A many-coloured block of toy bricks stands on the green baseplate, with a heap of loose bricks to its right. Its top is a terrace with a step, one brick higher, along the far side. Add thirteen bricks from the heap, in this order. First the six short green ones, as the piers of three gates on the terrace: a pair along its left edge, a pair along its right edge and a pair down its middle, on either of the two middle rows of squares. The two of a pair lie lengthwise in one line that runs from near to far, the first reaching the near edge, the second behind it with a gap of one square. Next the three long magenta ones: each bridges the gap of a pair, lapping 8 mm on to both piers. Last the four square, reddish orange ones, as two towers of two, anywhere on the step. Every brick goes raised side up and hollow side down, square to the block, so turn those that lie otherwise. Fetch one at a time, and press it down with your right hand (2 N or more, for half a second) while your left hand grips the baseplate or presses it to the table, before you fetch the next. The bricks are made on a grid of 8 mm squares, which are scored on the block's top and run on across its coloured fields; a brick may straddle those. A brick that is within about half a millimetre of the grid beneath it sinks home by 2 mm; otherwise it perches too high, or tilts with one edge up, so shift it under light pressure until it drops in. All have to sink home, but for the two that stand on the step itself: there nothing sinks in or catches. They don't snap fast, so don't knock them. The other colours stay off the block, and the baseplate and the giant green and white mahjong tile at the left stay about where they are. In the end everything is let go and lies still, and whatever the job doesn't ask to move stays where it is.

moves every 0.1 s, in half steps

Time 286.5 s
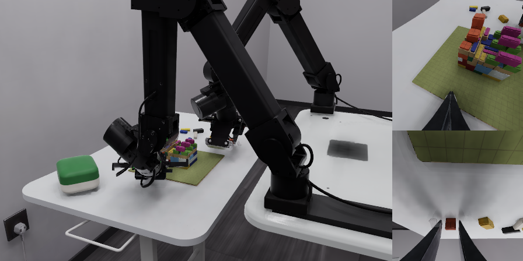C520 R525601505516590541407499537025 L473600453499557582600499502000

R502504506
R502502506
R502502506
R502502504
R502502504
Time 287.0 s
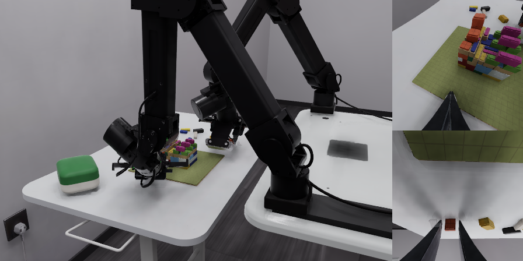C520 R525601505516590541407499537025 L473600453499557582600499502000

hold
hold
hold
R502500500500500498484
R502500500500500498484
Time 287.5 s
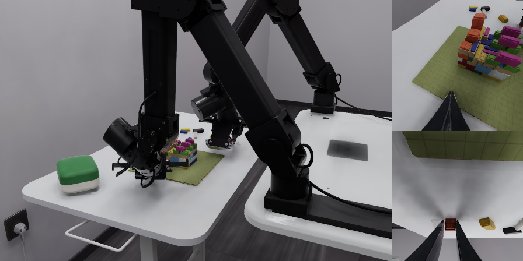C520 R525601505516589542407500537016 L473600453499557582600499502000

R500500500500500500491
hold
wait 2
R500496500500500500506
R500492500
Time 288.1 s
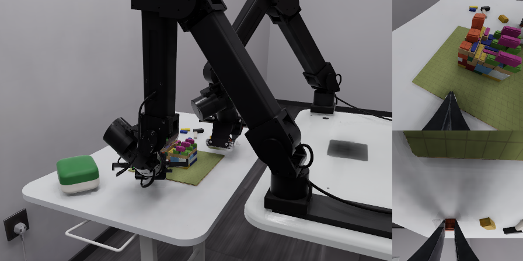C520 R525601505516589542407500537014 L473600453499557582600499502000

R498486498496502502500
R496480496492502503500
R493480492477506510500
R491482489463510515500
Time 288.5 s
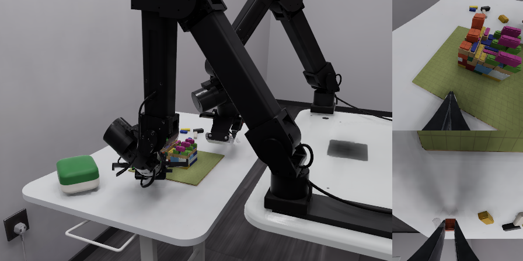C520 R525598505514593534408500539014 L473600453499557582600499502000

R479484481446514526500
R472486474434516533500
R468486470429516539500
R464486468427516543500
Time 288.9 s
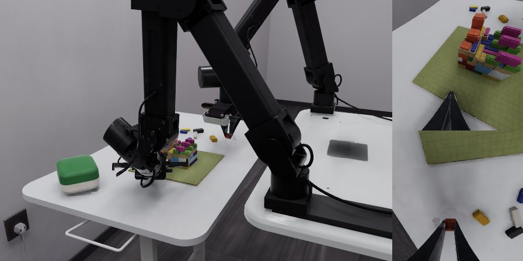C520 R522596503497600495414500551015 L473600453499557582600499502000

R462484467427516547500
R459482465429518551500
R457478465432518555500
R455476465432518557500
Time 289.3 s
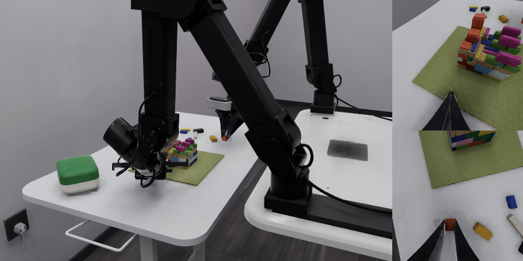C520 R519596499467585458422501562015 L473600453499557582600499502000

R454474467436516559500
R456474471442516558500
R462478477455512547500
R467480482467508540500
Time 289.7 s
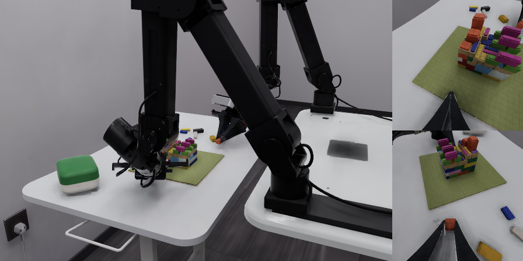C520 R514597495442557441429501571015 L473600453499557582600499502000

R477488488480504527500
R485496493489500517500
R491502493493498511500
R496508494494498506500
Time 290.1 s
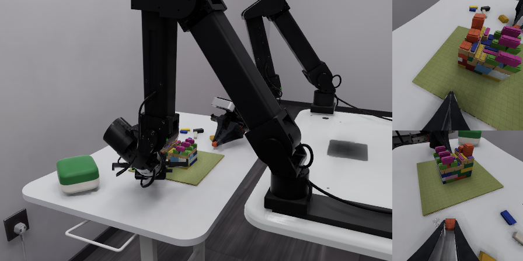C520 R512599495437549440431500572015 L473600453499557582600499502000

R498508494496498506500
R496506494496498506500
R498502494496498504500
R500504496
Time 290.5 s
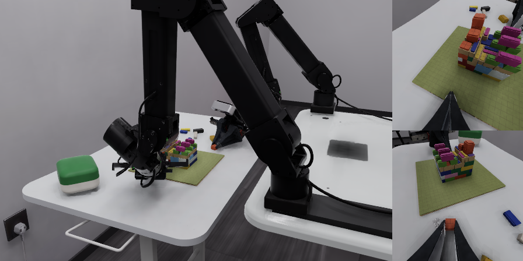C520 R511601494436547439430499572015 L473600453499557582600499502000

hold
hold
R502502502
R502502502
R504502500
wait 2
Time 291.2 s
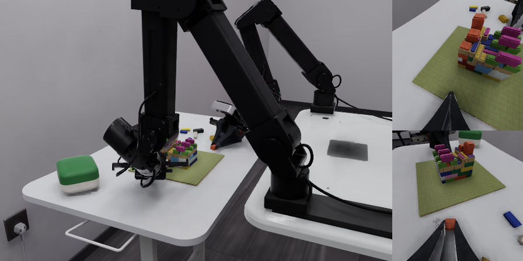C520 R511601494436546439430499572015 L473600453499557582600499502000

R500502500500500500514
R500502500500500500511
R500498500500500502505
R498496498
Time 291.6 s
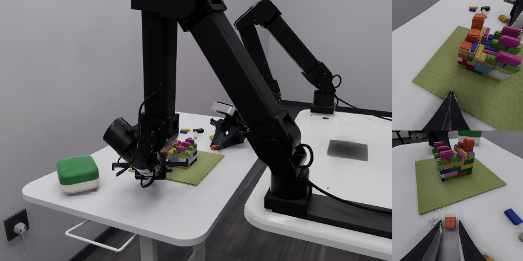C520 R512602494436547439431500572025 L473600453499557582600499502000

R498496498
R498496498
R498490500
R498486500
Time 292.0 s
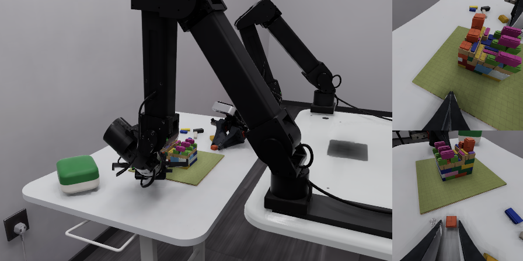C520 R512601494436547439431500572025 L473600453499557582600499502000

R500480500
R500476502
R500476502
R500478502502498498500
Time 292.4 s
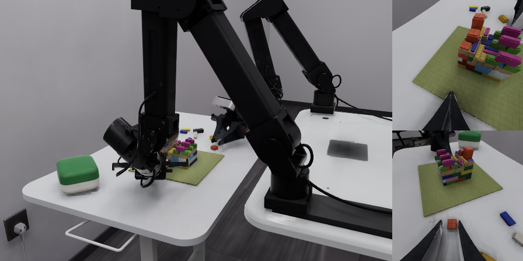C520 R512597494436547439431499572025 L473600453499557582600499502000

R502482502511498487500
R502488502521498480500
R504500502534500466500
R510510501543500453500
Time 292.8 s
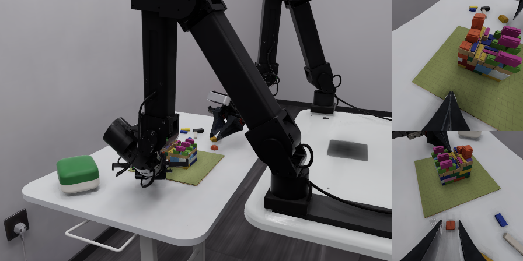C520 R511594495444564447430498572025 L473600453499557582600499502000

R514514505546500449500
R521518509546500449500
R519514507535500459500
R515508507526500470500
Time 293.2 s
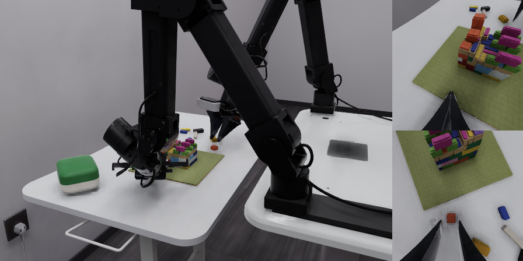C520 R512596495465588467430499571025 L473600453499557582600499502000

R510506505513500485500
R506504504506500494500
hold
hold
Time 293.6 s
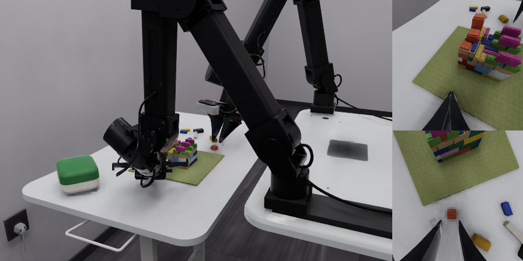C520 R513597496469591471430499571025 L473600453499557582600499502000

R498496498
R498496498
hold
hold
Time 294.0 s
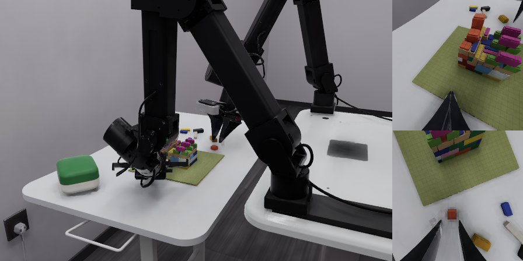C520 R513597496470591471430499571025 L473600453499557582600499502000

hold
R496510498
R492520497
R492520495
R492514495
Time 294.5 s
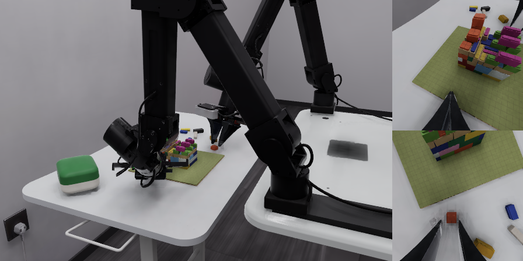C520 R513599495470591471430500571025 L473600453499557582600499502000

R492510495
R494510496
R496508498
R496504498
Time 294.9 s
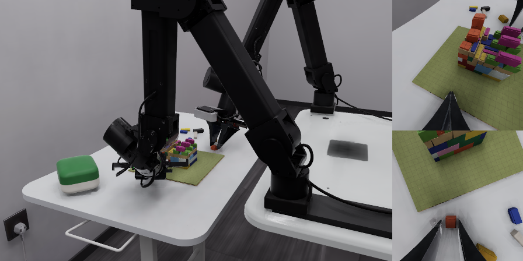C520 R512601495470591471430500571025 L473600453499557582600499502000

R496502498
hold
hold
hold
R500502500500500500485
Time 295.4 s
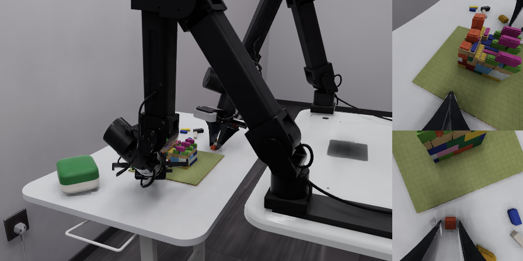C520 R512601495469591471430499571022 L473600453499557582600499502000

R500500500500500500485
R500500500500500500491
hold
hold
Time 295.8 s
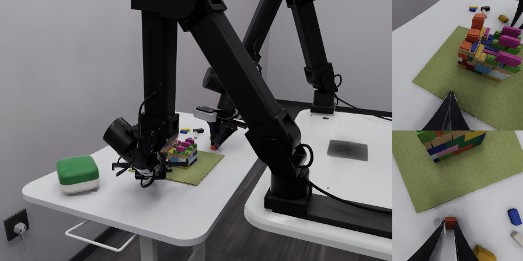C520 R512601494469591471430499571014 L473600453499557582600499502000

hold
R500496500500500500506
R500492500
R496482496
R489472493500496500500
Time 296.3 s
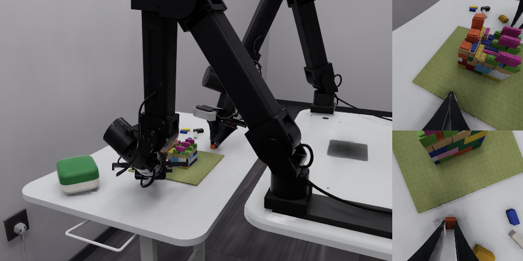C520 R511600494469591471430499571014 L473600453499557582600499502000

R473452480500488498500
R460440469498480496500
R444426452496470496500
R438422442497466492500
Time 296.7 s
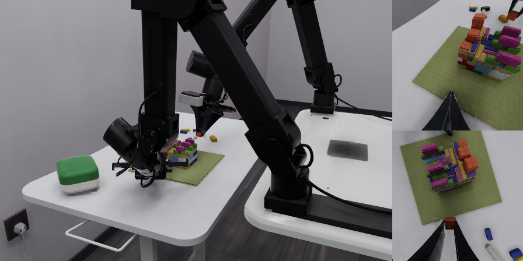C520 R499587487473590466422499562014 L473600453499557582600499502000

R433434437499460490500
R431444435499458490500
R442474444499462490500
R452492449499466490500
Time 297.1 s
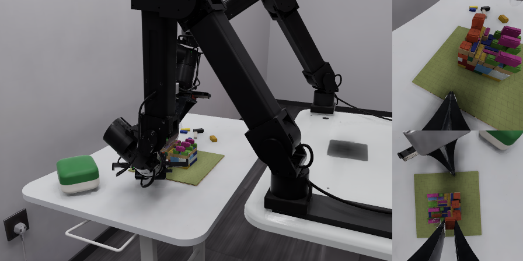C520 R482578475483591461410502543014 L473600453499557582600499502000

R474512468499476490500
R491518481497484490500
R499516492497492492500
R504512496498496496500
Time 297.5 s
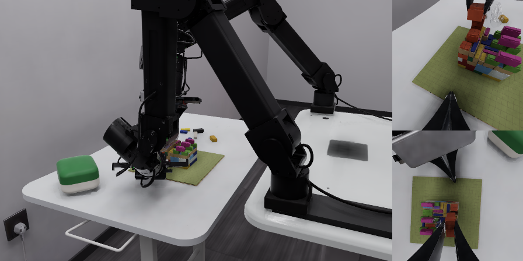C520 R479581472491591460407506535014 L473600453499557582600499502000

R504506498
R504504498
R504502498
R504500498
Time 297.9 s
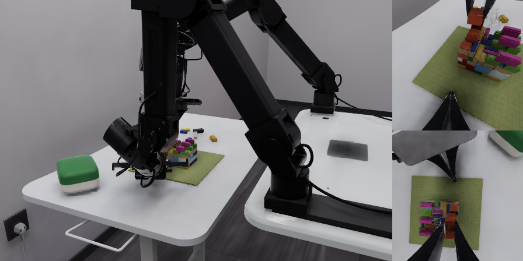C520 R479582472491591460407506535014 L473600453499557582600499502000

hold
hold
hold
hold
hold
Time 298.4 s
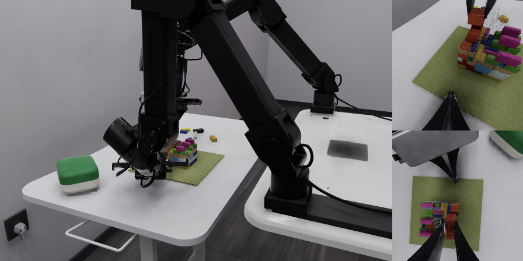C520 R479582471491591459406506534014 L473600453499557582600499502000

hold
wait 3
R500506500 L500508500
R502512502 L500514498
R500514502 L502518496498498498500
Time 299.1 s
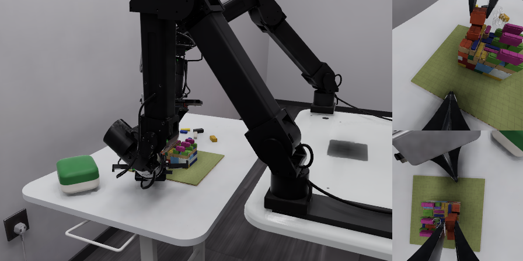C520 R480583472492591459406507534014 L473601453499556583600499502000

R498514500 L504518494496498496500
R498510498 L505522490492496495500
R498510498 L507528485487494493500
R498508498 L507528485488494495500
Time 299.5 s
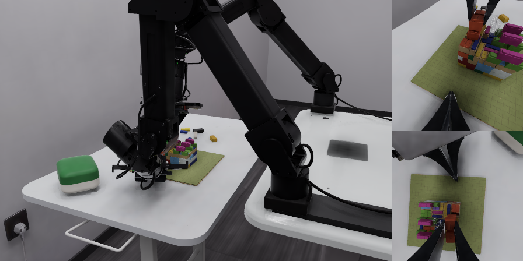C520 R480585472492591459406507534014 L473601453499556583600499502000

R498508500 L507526485490496495500
R502510502 L507524485490496495500
R504516504502500498500 L507526487489496493500
R509520507506500496500 L507526487489496493500
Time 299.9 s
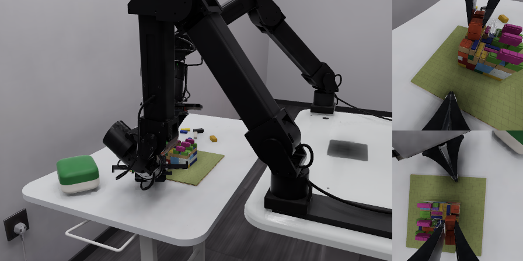C520 R480586472492590458406507534014 L473601453499555583600499502000

R513528513510502493500 L507526485488494495500
R513526513510502493500 L505524486488494495500
R513526511510502493500 L505524486488494495500
R513526511510502493500 L505522488488494495500
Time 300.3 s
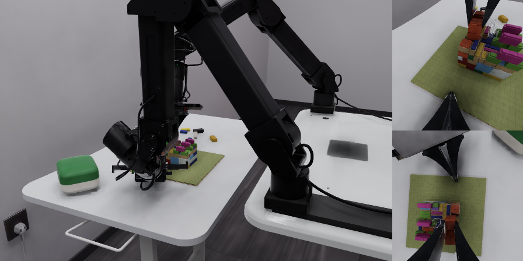C520 R480586472492590458406507534014 L473601453499555584600499502000

R513524511510500493500 L503524488488494495500
R513524511508500493500 L501514492492496499500
R513524511508502493500 L498504496496498500500
R504512506504500498500 L498498498496498502500
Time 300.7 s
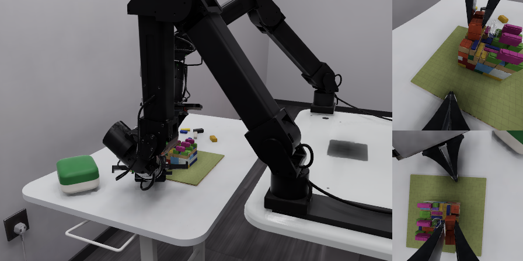C520 R480586472492590458406508534014 L473601453499555583600499502000

R500504500502500502500 L498492498498500502500
R500500498 L498490500
R496498498500500502500 L500490500
L498490502
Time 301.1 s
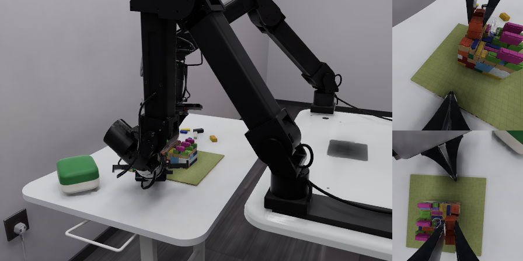C520 R480586472492590458406507534014 L473601452499557582600498503000

L498490504
L496490504
L496490504
L496490504
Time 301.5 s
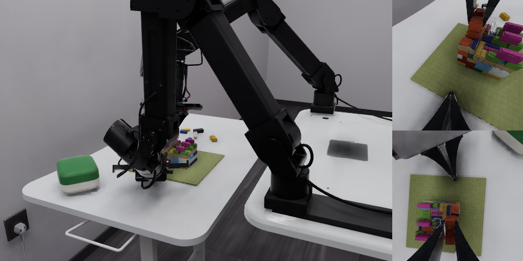C520 R480586472492590458406507534014 L473601452499558582600498503000

L496490504
L498492504
L498492504
L498494504
L498494504
L500496502
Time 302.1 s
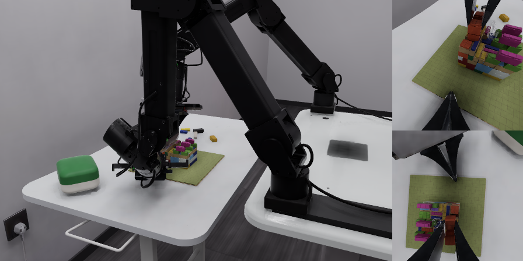C520 R480586472492590458406507534014 L473601453499557582600499502000

hold
hold
hold
hold
R500500500502500500526 L500492500500500500540
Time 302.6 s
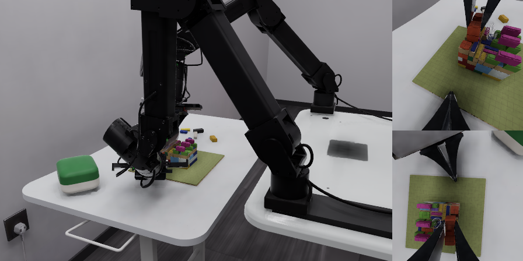C520 R480586472491591458406507534019 L473600453499556583600499502006

R500498502502500500526 L500484500500500500540
R502490500500500500516 L502478496500500498529
R502482498 L505476492498500496509
R502476498 L507474487
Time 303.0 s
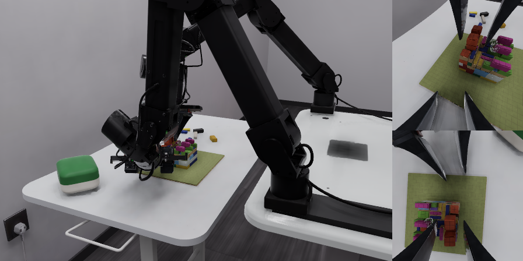C520 R480587472492591460406507534039 L472595452498556583600500502040

R500470498 L507474483
R504466504496500504500 L507478481
R509466509497502508500 L507480483
R524470532489504513500 L507486487
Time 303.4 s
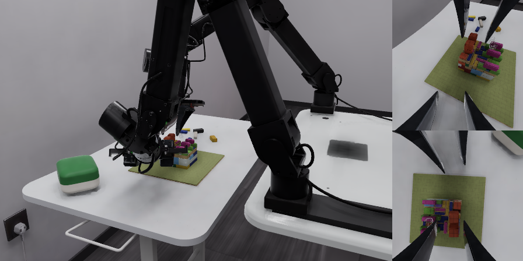C520 R482583473490590459406505534039 L473590449498556583600500502040

R536474552483506515500 L507490489
R543476567477506520500 L506498494
R547476571473506522500 L504502498
R538478553475504520500 L504504498
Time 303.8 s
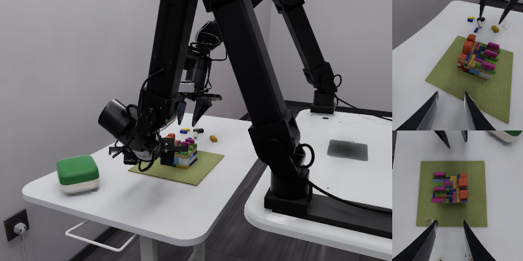C520 R492581487479584450408502540039 L473589449498556583600500502040

R523480536481502515500 L504502498
R509484511489498509500 L504502500
R502486500492498505500
R500488494494498504500
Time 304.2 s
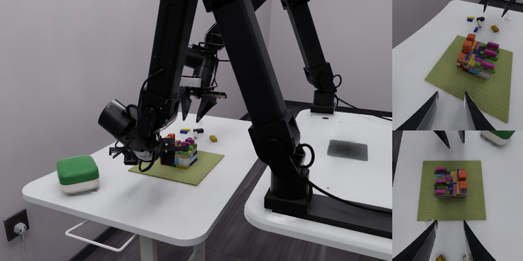C520 R494580491475580445409500541039 L473589448499557582600499502040

R500490494
R500490496
R502490496
R502492498
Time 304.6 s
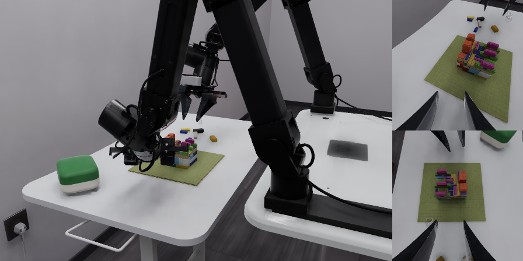C520 R494579490474579444409499541039 L473589448499557582600499502040

hold
hold
hold
hold
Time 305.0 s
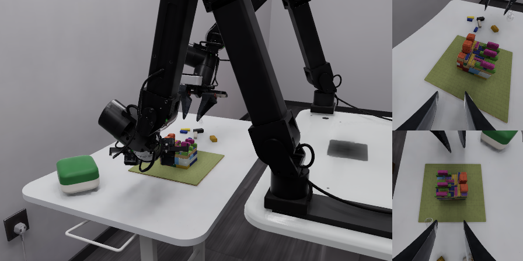C520 R494578490474579444409499540039 L473589448499557582600499502040

hold
hold
hold
hold
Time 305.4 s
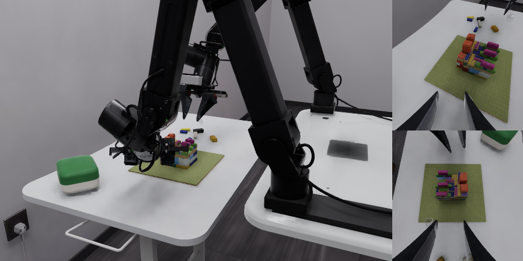C520 R494578490474579444409499540039 L473589448499557582600499502040

hold
hold
hold
hold
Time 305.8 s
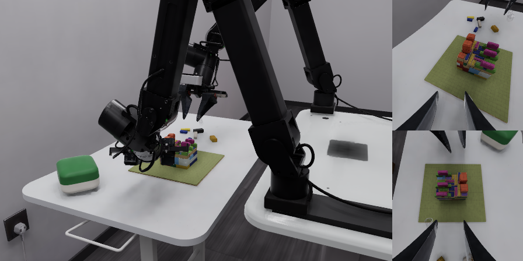C520 R494578490474579444409499540039 L473589448499557582600499502040

done
